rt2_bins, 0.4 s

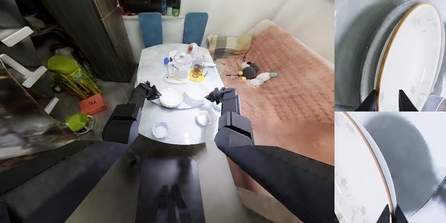R 659 -271 78, 47 51 -72, -51 -51 -69, 4. L 682 80 68, 28 -65 -71, 18 -69 70, 19. Base. Camera 218 25 636, 50 0 -87, -1 -100 0

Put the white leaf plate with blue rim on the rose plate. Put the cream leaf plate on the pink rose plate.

0 126 173 126 130 130 153 255 112 158 148 130 120 133 203 128 128 128
